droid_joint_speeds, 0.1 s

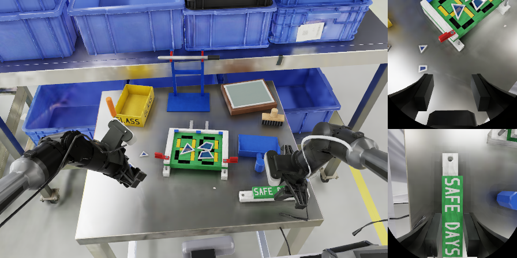R joints 7 73 -37 20 53 -93, 200 -210 39, 8 29 -95, 100 -4 7, 28. L joints -20 70 -44 -22 41 43, 258 147 98, 36 -40 -84, -76 -65 -2, 55. Camera -196 19 736, 67 -4 -75, -7 -100 -2

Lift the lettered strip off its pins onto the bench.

[0.00, 0.02, 0.00, -0.01, -0.02, -0.01, 1.00, 0.00, 0.00, 0.00, 0.00, 0.00, 0.00, 0.35]
